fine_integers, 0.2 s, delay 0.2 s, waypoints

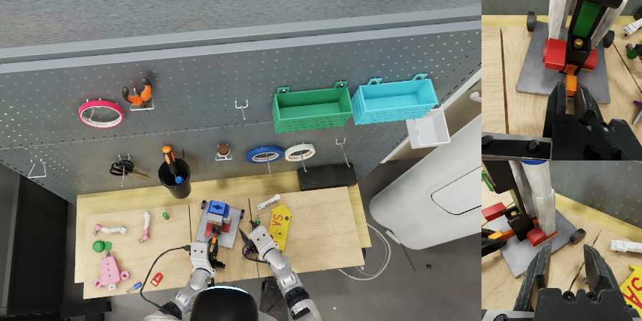R 296 -19 103, 68 60 -42, 65 -76 -2, 37. L 250 80 68, 85 -15 -51, -15 -99 4, 12. Camera 75 -10 1257, 36 2 -93, 8 -100 1
29615,-1885,10318,-22163,-8124,-14108,3659,24961,8030,6799,26261,-1714,14979,1188

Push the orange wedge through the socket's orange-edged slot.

29589,-1938,10251,-22127,-8251,-13955,3671,24673,8090,7047,26319,-1733,14880,2269
